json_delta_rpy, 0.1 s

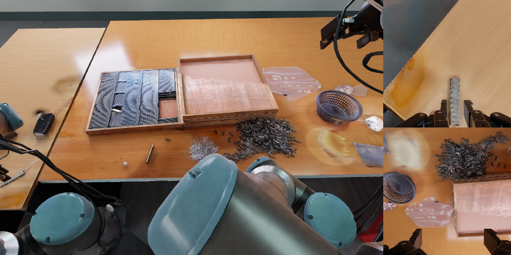R 373 -369 424, 49 -1 -87, -1 100 -2, 87. L 176 676 41, 0 -1 -100, 75 66 -1, 28. Camera -119 1 728, 60 2 -80, 1 -100 -1

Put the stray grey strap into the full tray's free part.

{"left": {"position": {"x": 0.3, "y": 0.4, "z": -1.8}, "rotation": {"roll": 0.1, "pitch": 0.0, "yaw": 0.1}, "grip": 0.32}}
